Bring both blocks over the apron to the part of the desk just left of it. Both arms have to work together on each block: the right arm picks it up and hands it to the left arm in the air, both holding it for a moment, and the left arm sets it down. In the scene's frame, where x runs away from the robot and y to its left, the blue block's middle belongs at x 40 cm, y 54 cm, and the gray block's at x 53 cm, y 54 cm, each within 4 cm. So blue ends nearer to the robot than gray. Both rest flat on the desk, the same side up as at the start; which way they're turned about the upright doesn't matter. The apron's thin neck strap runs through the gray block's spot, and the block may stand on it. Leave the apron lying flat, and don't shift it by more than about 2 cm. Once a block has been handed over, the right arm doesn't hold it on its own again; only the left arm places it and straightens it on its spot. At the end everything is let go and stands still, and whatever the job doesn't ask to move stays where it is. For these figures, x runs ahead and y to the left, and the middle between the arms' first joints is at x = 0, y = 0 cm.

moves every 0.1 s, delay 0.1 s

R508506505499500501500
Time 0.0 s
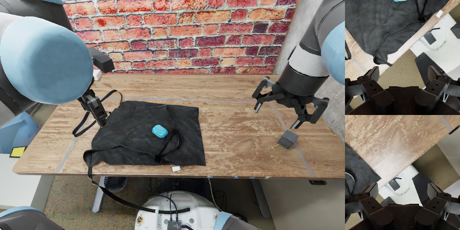C547 R565586325501600501574500433085 L441585329499600500571501430085

R516512509497501502500
R532525518495501505500
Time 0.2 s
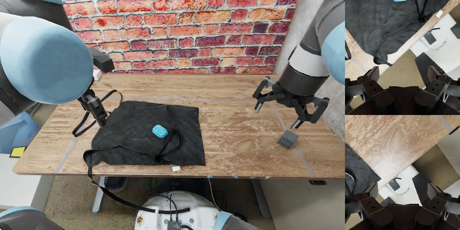C547 R566587325501600501574500433085 L441585329499600500571501430085

R542534523493502507500
R551540528492502508500
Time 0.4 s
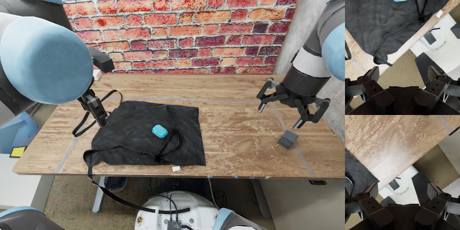C547 R572591329497600497574500433085 L441585329499600500571501430085

R552541529492502508500
R552541530492502508500
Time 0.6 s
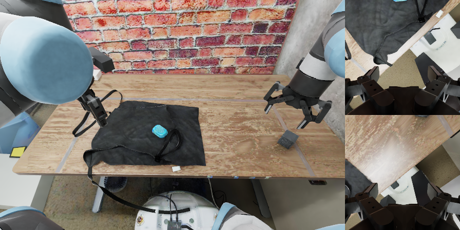C547 R582598334492599492573500432085 L441585329499600500571501430085

R552542530492502509500
R552541530491502508500
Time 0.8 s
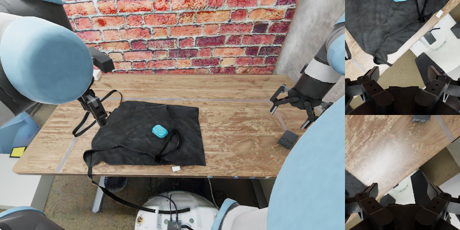C547 R591606340487598488572501431085 L441585329499600500571501430085

R553542529491502508500
R553542529491502508500
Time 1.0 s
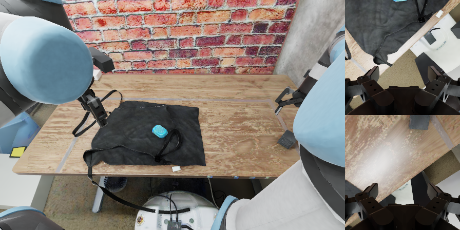C547 R601613345482597483571501430085 L441585329499600500571501430085

R553542529492502509500
R552541529492502509500
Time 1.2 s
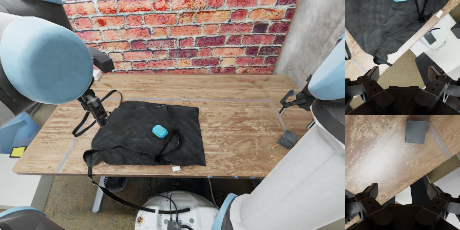C547 R611621351477595478570500429085 L441585329499600500571501430085

R551541528491502508500
R545537525492502507500
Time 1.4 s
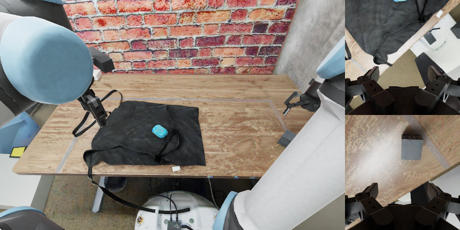C547 R621628356471592474569501428085 L441585329499600500571501430085

R540533521493502507500
R528524515495501505500
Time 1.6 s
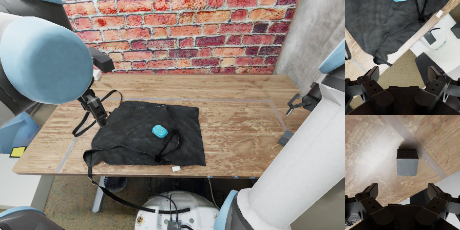C547 R629634361467589469568500427085 L441585329499600500571501430085

R520519510496501504500
R509510504
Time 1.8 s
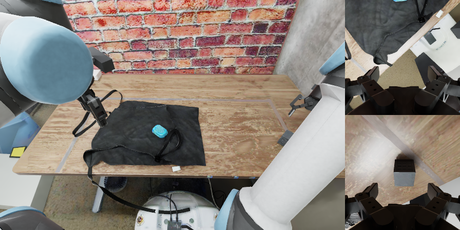C547 R634638364464588467568500427085 L441585329499600500571501430085

R504505501
R500502499
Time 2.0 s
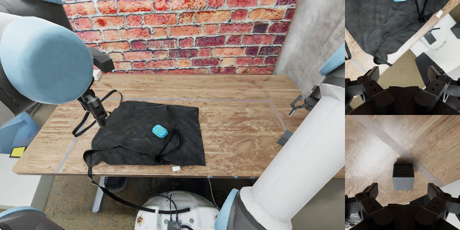C547 R636640365464587467568500426085 L441585329499600500571501430085

R499502499
R499502498
R499502498
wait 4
R497509497
R494517494
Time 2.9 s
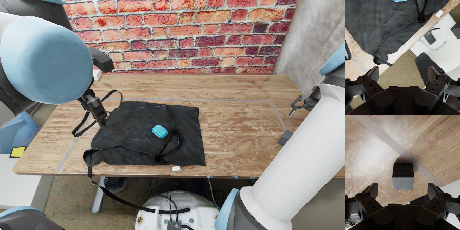C547 R636640364463587466568500426085 L441585329499600500571501430085

R489531489
R486539486
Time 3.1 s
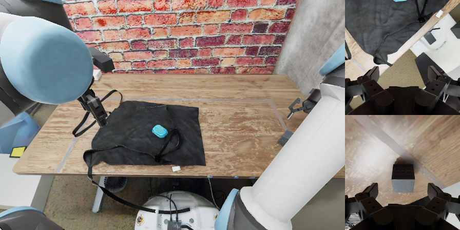C547 R635644363463587466568500426085 L441585329499600500571501430085

R487538486
R489531489
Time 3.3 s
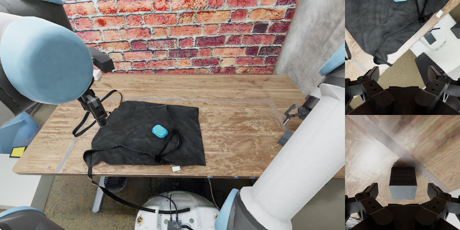C547 R632651360463587466568500426085 L441585329499600500571501430085

R493521493
R495516494
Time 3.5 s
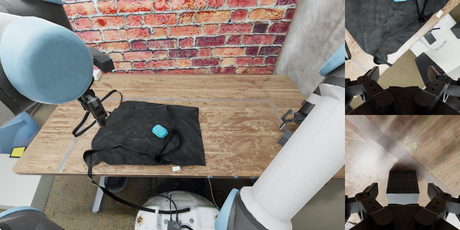C547 R630657358463587466568500426085 L441585329499600500571501430085

R498507497
R499503499
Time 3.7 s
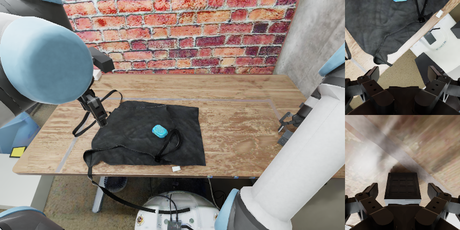C547 R629659357463587466568500426085 L441585329499600500571501430085

hold
hold
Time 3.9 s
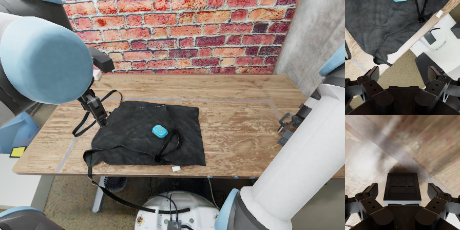C547 R629660357463586466568500426085 L441585329499600500571501430085

hold
R500500501500499500460
R500500501500499500460
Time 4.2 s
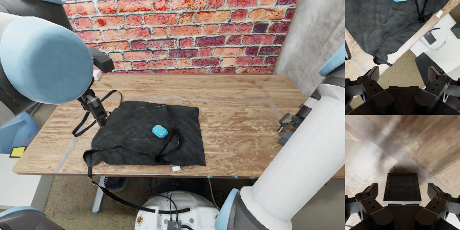C547 R629660357463586466568500426084 L441585329499600500571501430085

R500499501500500500460
R501499500500500500460
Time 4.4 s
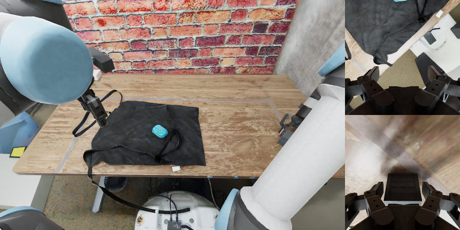C547 R629660357463586466568500427059 L441585329499600500571501430085

R501499500500500500460
R501499500500500500460
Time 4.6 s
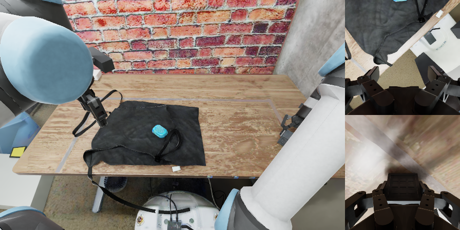C547 R629660357463586466568500427049 L441585329499600500571501430085

R500488500500500500460
R500477500500500500460
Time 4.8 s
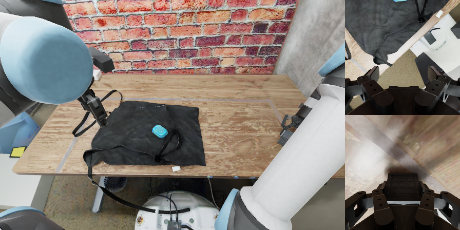C547 R629659357463586466568500427049 L441585329499600500571501430085

R493456500
R486443500501502499490
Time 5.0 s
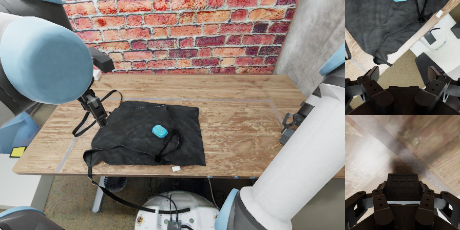C547 R629655357463586466568500427049 L441585329499600500571501430085

R465444501501504499490
R449454501501506499490
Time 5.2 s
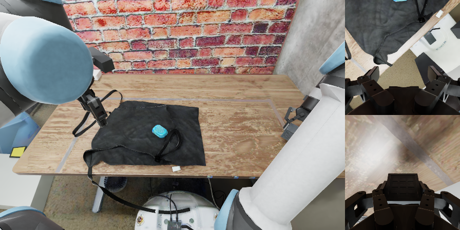C547 R625644357463586466567500426049 L441585329499600500571501430085

R433473501500507500490
R429484501500508500490
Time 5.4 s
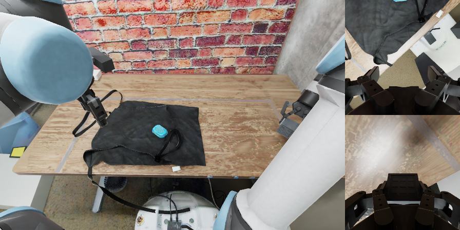C547 R615637357462587468564500423049 L441585329499600500571501430085

R426496501500508500490
R426498501500508500490
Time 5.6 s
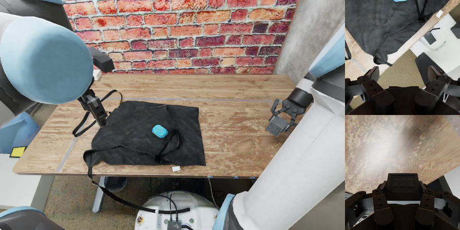C547 R602635358460586470560500420049 L441585329499600500571501430085

R426500501500508500490 L502504503501502498500
R426500501501508500490 L504507505502503497500
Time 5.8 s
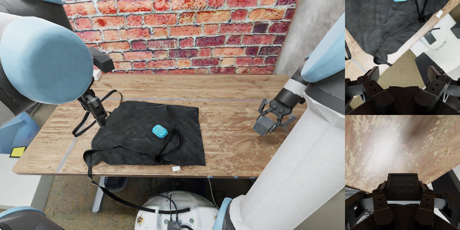C547 R589635358458586472556500417049 L441585329499600500571501429085

R426501501501508499490 L508514511503507494500
R426501500501508500490 L511519515504509492500
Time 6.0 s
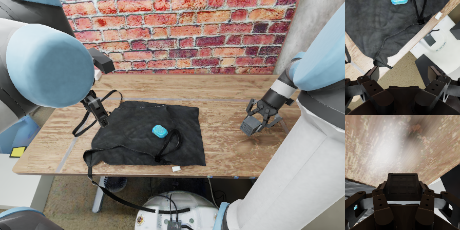C547 R575636358457586474551500414049 L442587330502600502569500428085

R426501500500508500490 L514526520505512489500
R426501500500507500490 L516529522506513488500
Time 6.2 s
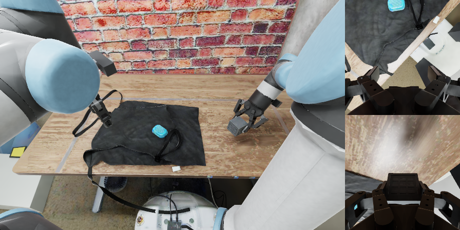C547 R562636359456587477547500412049 L445591333508600504564498423085

R426501501500507500490 L517530523506514487500
R426501501500508500490 L518530523507514487500
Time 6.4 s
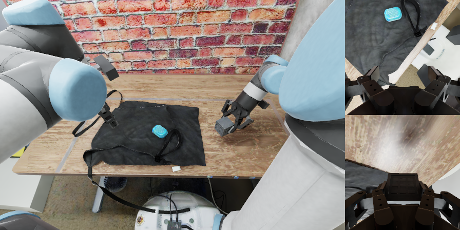C547 R548636359455587478543500410049 L448596338516598507557497418085

R426501500500508500490 L517530523507514487500
R426501500500508500490 L517531523507514487500
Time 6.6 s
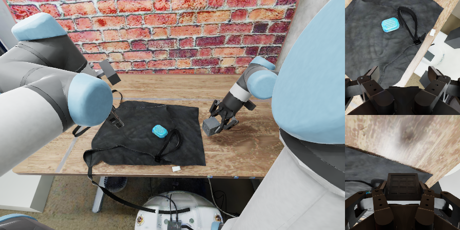C547 R535637359454586481538500407049 L451601342525596510549496413085

R426501500501508500490 L517531523506514487500
R426501500500508500490 L517531522506514487500
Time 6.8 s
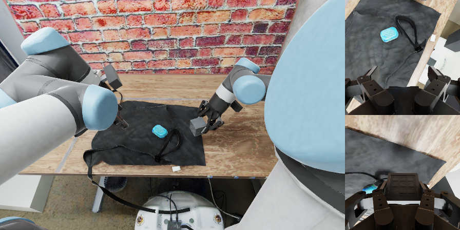C547 R521637360453587483533500406049 L454606346534593511541496409085

R426502499500508500490 L516528520506513488500
R427503499500508500490 L514526519505511489500
